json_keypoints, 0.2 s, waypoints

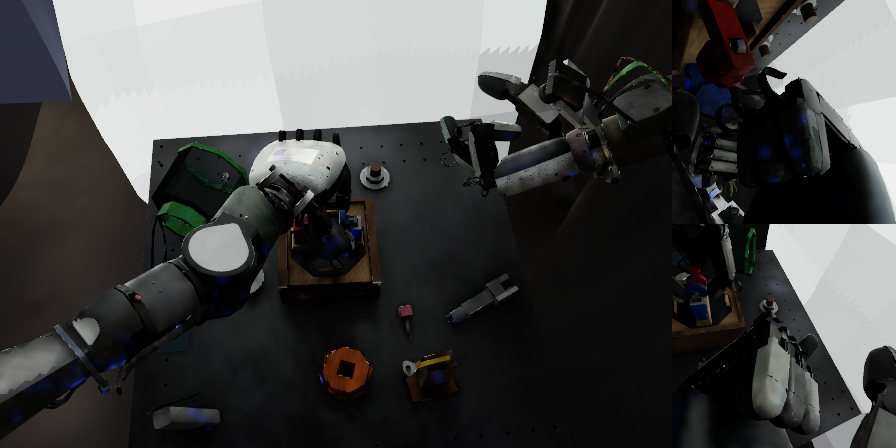R 614 -172 154, 89 22 -41, 43 -71 55, 45, tips 39 106 68, 42 36 74, 23 74 2, 36 73 -13, 47 71 -29. L 507 -7 91, -6 -71 -70, 100 -10 1, 24, tips 34 -96 76, 32 -43 79, 25 -73 17, 41 -70 5, 56 -67 -8. Camera 160 47 690, 50 -6 -86, -13 -99 0
{"right": {"points": [507.4, -198.3, 202.3, 600.0, -149.1, 135.6, 627.7, -195.3, 171.5], "thumb": [39.4, 105.7, 67.9], "index": [42.3, 35.7, 74.3], "middle": [22.7, 74.2, 1.9], "ring": [35.9, 73.0, -12.9], "little": [47.2, 70.9, -29.1]}, "left": {"points": [514.6, 78.4, 175.1, 529.1, -9.0, 91.2, 484.8, -4.7, 90.9], "thumb": [34.3, -96.1, 76.1], "index": [32.2, -43.2, 78.6], "middle": [25.5, -73.2, 16.8], "ring": [40.7, -69.8, 4.8], "little": [56.3, -66.6, -7.7]}}

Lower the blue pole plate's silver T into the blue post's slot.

{"right": {"points": [507.3, -198.3, 202.2, 598.8, -147.3, 134.0, 628.8, -197.3, 172.9], "thumb": [39.5, 105.2, 67.9]}, "left": {"points": [514.6, 77.2, 172.0, 516.7, -8.8, 87.8, 496.8, -6.9, 87.7], "thumb": [34.4, -96.9, 76.3], "index": [32.2, -42.9, 78.7]}}
